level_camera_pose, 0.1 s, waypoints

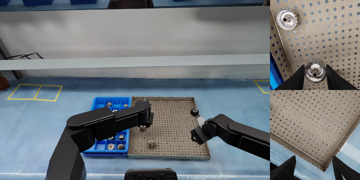R 272 703 435, -17 94 29, 86 -1 51, 60. L 22 772 543, 1 100 9, 98 0 -19, 35. Camera 843, -2 68 73, 100 3 0
R568676359483594529586499551060 L506693386501600509598500481035

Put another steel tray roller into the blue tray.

R568676359484594529586499551060 L501683387504600508591500458000
